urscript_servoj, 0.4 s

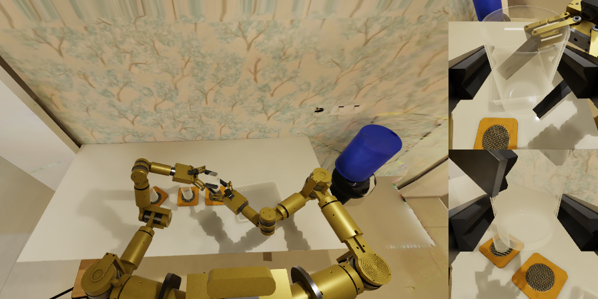R joints -4 87 4 -108 16 83 81, 471 81 334, 74 61 -29, 64 -77 0, 62. L joints 16 88 -85 -82 -67 106 23, 467 67 380, 0 -88 -47, -100 -1 1, 63. Camera -46 28 1281, 62 -1 -78, -4 -100 -2
servoj([-0.0754, 1.5159, 0.0708, -1.8829, 0.2761, 1.4474, 1.4221]) # right
rq_move(82) # right
servoj([0.2878, 1.5327, -1.4893, -1.4309, -1.1708, 1.8555, 0.3979]) # left
rq_move(80) # left

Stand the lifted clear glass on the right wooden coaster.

servoj([-0.0733, 1.5121, 0.0692, -1.8841, 0.2782, 1.4363, 1.4195]) # right
rq_move(24) # right
servoj([0.2878, 1.5327, -1.4893, -1.4309, -1.1699, 1.8563, 0.3964]) # left
rq_move(101) # left
